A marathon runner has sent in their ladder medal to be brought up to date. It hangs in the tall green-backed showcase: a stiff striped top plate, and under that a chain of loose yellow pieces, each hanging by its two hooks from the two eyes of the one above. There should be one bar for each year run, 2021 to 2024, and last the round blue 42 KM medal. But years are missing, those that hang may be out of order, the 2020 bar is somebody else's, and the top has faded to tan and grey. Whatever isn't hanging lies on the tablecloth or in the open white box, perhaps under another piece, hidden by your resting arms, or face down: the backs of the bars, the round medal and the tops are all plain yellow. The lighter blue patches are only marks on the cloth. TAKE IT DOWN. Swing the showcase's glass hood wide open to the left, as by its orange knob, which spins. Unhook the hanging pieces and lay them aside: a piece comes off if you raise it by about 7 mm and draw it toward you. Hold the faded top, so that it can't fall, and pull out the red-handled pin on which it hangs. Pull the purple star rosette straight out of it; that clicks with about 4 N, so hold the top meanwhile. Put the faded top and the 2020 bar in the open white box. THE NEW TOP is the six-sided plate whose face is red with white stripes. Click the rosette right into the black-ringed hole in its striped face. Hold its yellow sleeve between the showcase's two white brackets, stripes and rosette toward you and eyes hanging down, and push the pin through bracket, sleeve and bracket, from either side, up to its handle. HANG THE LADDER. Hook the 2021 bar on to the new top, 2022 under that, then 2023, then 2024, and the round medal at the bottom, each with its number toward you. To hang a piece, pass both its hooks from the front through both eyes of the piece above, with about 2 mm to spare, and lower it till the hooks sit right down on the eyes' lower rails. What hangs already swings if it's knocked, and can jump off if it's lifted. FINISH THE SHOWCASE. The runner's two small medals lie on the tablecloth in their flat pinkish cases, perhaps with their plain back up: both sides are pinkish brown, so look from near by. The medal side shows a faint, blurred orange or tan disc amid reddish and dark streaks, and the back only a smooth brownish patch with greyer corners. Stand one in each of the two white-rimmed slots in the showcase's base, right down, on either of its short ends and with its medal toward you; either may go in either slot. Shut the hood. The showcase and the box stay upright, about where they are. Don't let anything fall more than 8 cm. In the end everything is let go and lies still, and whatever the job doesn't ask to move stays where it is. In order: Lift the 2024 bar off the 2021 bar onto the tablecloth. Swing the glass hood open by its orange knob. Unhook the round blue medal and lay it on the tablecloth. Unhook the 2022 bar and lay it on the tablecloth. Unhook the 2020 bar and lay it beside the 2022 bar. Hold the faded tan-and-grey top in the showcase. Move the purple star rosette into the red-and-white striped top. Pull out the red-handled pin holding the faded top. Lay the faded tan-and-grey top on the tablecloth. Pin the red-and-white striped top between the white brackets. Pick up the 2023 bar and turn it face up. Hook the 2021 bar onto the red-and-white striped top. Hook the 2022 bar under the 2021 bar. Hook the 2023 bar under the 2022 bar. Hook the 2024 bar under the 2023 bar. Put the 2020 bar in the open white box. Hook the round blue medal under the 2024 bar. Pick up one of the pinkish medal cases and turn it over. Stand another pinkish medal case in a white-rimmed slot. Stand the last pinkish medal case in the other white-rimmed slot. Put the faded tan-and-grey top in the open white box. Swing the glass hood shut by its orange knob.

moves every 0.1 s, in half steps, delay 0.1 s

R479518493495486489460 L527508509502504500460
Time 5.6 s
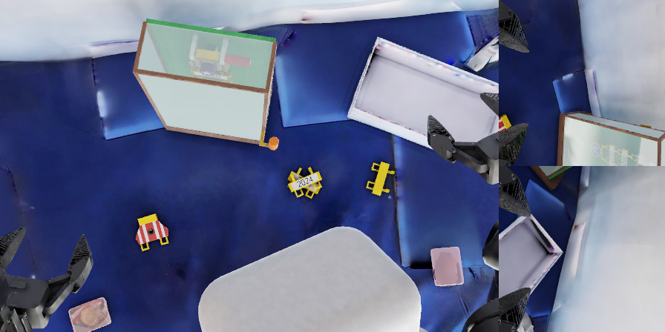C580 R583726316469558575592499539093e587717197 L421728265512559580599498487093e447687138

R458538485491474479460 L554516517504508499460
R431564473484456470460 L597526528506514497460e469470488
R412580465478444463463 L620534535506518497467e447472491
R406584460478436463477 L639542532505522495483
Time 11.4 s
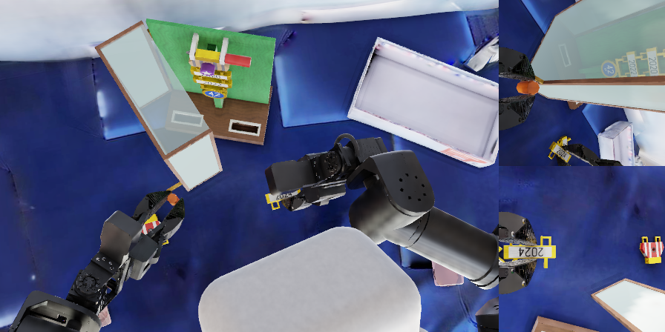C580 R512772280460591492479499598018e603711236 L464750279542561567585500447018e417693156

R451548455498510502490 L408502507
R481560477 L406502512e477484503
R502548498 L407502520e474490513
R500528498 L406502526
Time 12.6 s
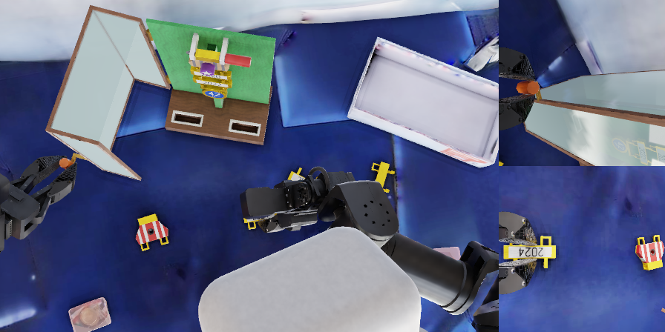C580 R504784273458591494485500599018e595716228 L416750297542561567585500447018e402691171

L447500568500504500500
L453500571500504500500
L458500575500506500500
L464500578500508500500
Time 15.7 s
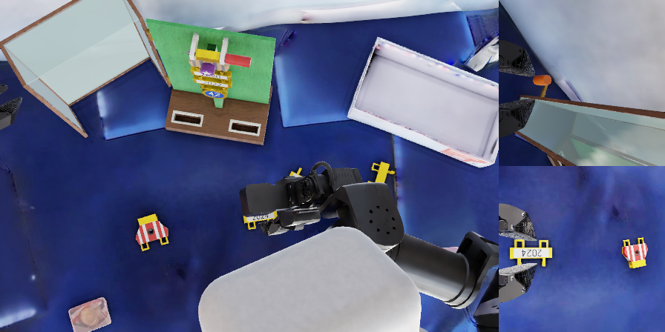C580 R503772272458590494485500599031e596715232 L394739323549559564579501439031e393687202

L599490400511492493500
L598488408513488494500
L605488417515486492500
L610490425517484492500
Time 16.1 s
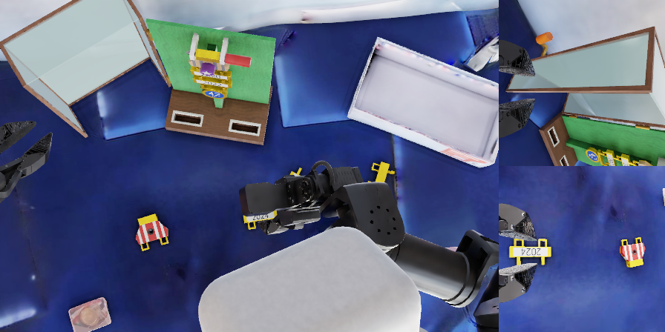C580 R503771273458590494485500599031e596715232 L412736305545551573584503446031e400689175

L619494438519484490500
L626498447520484488500
L633508467520484486500
L639514483522482485500e614530456
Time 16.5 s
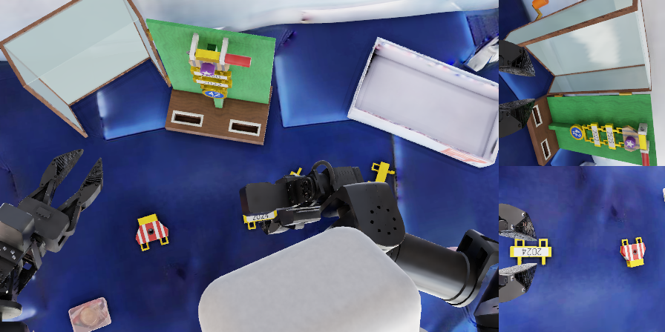C580 R504771273458591494485500599031e596715233 L434735295537537585591507458031e420695156

L640522512522484483500e606546489
L637530532523484481500
L622534556522484485500
L616540571520486484500e553568573
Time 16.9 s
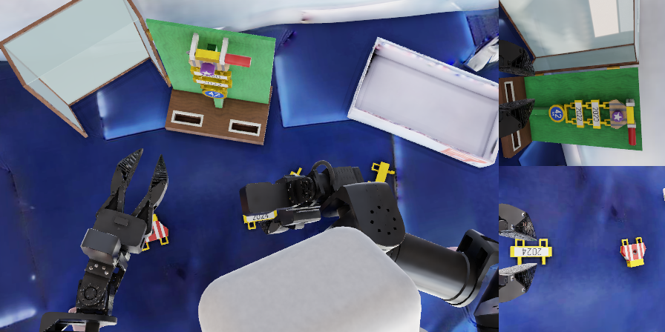C580 R504771273458591494485500599031e596715233 L459740298526519595596505472031e440703154

L600538585520488486500e536568595
L594544587518492488500
L572534572513494492500
L551526555509496493500e511530576
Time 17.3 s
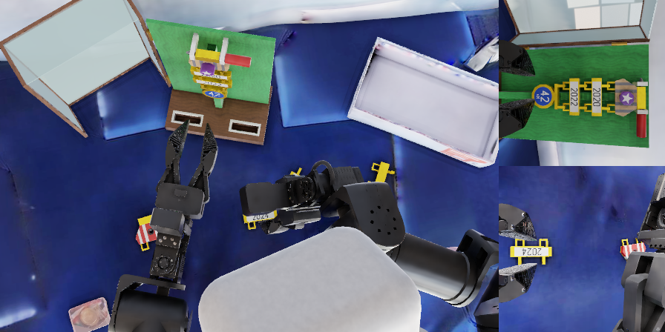C580 R504771273458591494485500599031e596715233 L477747314518503598598500482031e450716170

L525512529504498497500e488514545
L513504508
hold
hold
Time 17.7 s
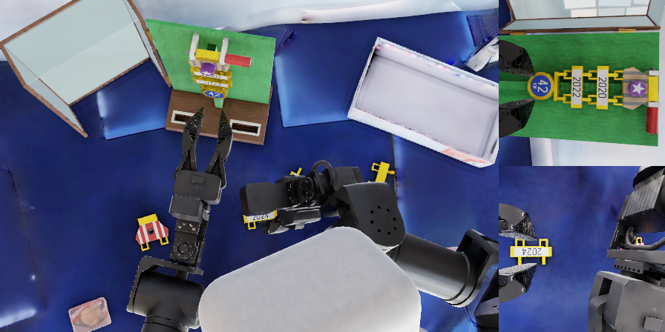C580 R504771273458591494485500599031e596715233 L482749320517500599599498483031e451719179

hold
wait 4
L503500508500500500531
L504500519502502500531
L503500525502502500523e465506534
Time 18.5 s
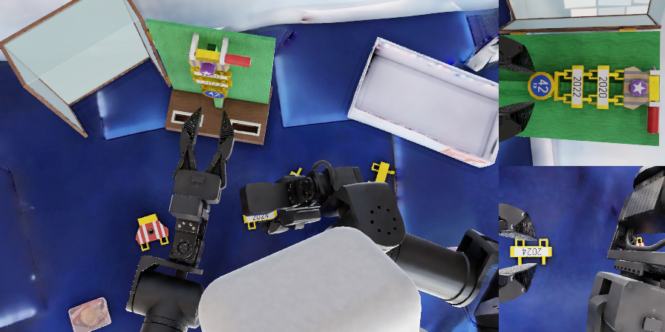C580 R504771273458591494485500599031e596715233 L482750320517500598598499483045e450719180

L503498525502502500509e457504537
L509498523501506504500
L509498523
L505500527
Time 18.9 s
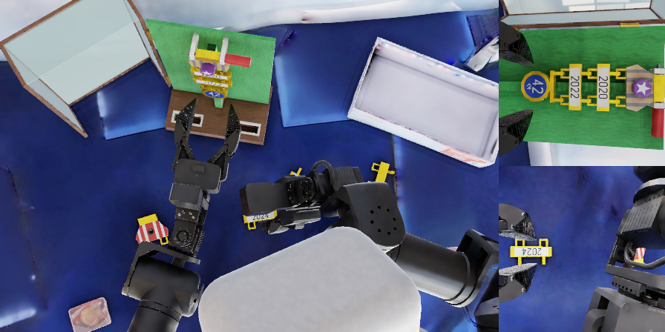C580 R504771273458591494485500599031e596715233 L483750325519500598598499481061e445720186

L505500527e477502535
L506498517e476500527
L505498505
hold
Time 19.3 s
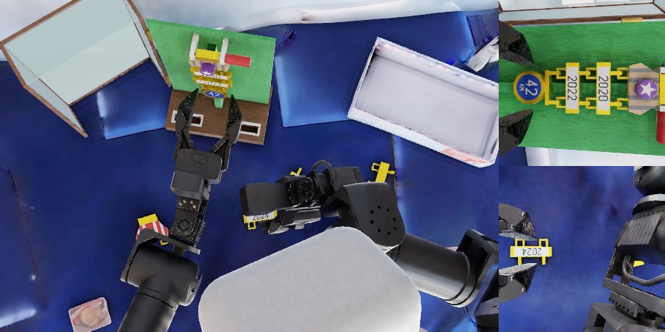C580 R504771273458591494485500599031e596715233 L483749329519500598598499481061e443721191

hold
hold
L500500502500500500474
L500500502500500500474
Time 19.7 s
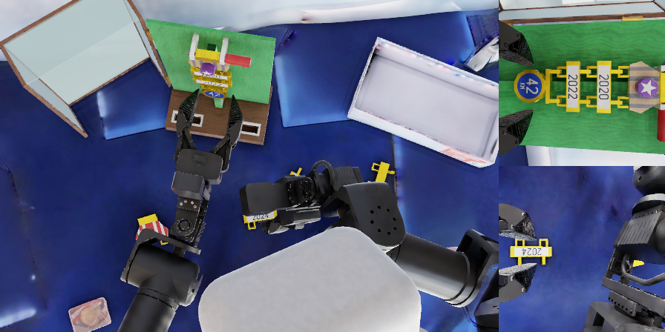C580 R504771273458591494485500599031e596715233 L484750329519500598598500481058e443721191

L500500500500500500479
L500500500500500500490
L500500500500500500490
L500500500500500500490
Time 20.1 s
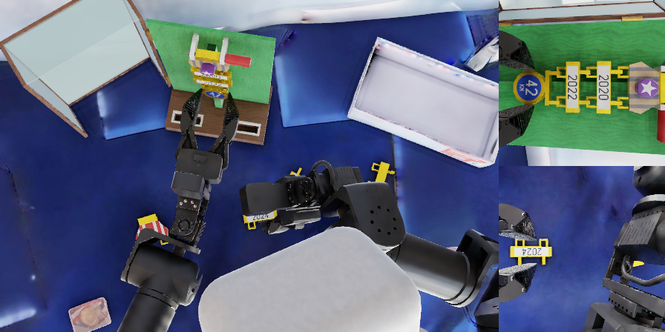C580 R504771273458591494485500599031e596715233 L484749329519500598598500481046e442721191

L498494500
L498488500
L498488500
L498494500e488498502
Le487498504
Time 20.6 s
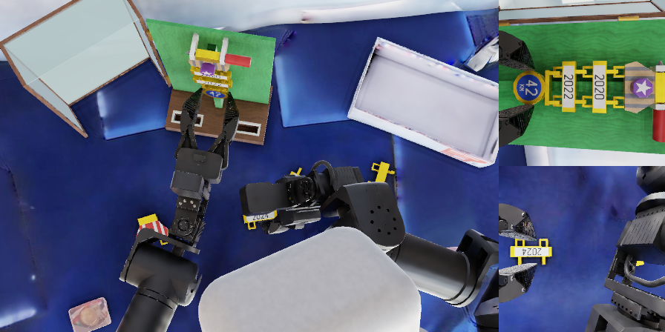C580 R504771273458591494485500599031e596715233 L483748329519500598598499481046e442720190

L502496500
L502496500
L500496502
L500496502
L500496500
hold
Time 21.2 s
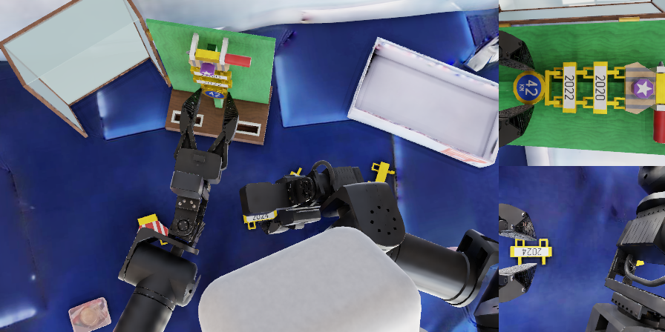C580 R504771273458591494485500599031e596715233 L483748329519500598598500481046e440720191

hold
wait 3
L498500498
L499502496
L499502494
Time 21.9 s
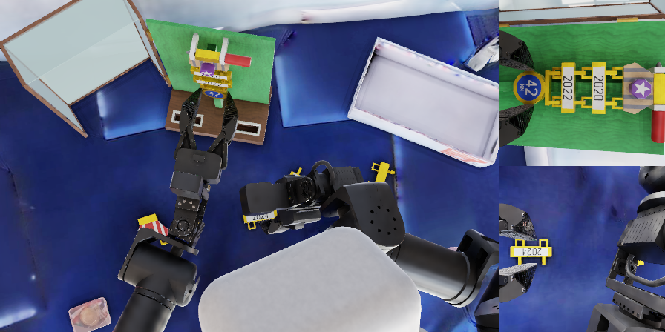C580 R504771273458591494485500599031e596715233 L483748329519500598598500481046e440720191

L497502492e480496501
L497500492e477496503
L502498496
L502498498
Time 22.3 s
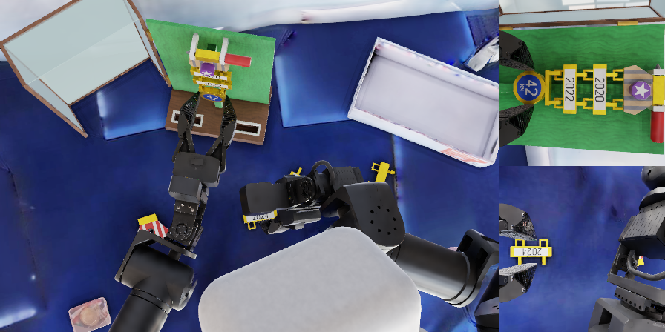C580 R504771273458591494485500599031e596715233 L483748327519500598598500481046e437719190

hold
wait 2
L495502477
L491502457
L471514428482498496490
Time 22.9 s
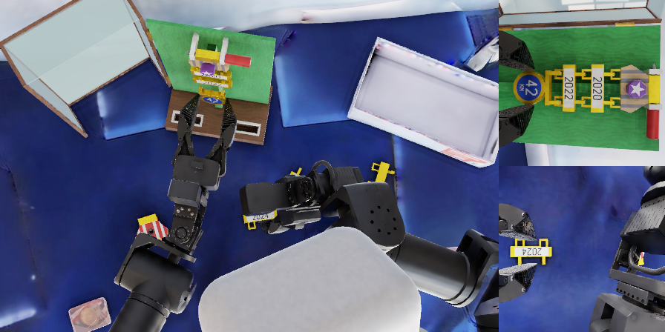C580 R504771273458591494485500599031e596715233 L482748324519500598598499481046e435718187

L451520413465496490490
L433524409447494485490
L425528412438492482490
L420518415436490484490
